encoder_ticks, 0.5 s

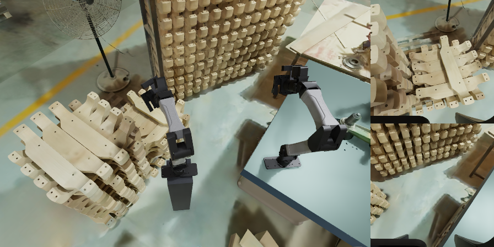R joints -1 71 71 -42 1 0, 332 -299 234, 74 -2 -67, -2 -100 1, 74. L joints 12 75 68 -40 -19 -17, 319 403 200, 57 45 -69, 60 -80 -2, 72. Camera -394 301 1109, 54 -5 -84, -9 -100 1
2037,2860,2858,1571,2056,2043,74,2185,2902,2823,1597,1835,1853,72

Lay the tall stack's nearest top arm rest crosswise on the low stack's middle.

2037,2860,2858,1571,2056,2043,74,2279,2836,2847,1365,1918,1849,74
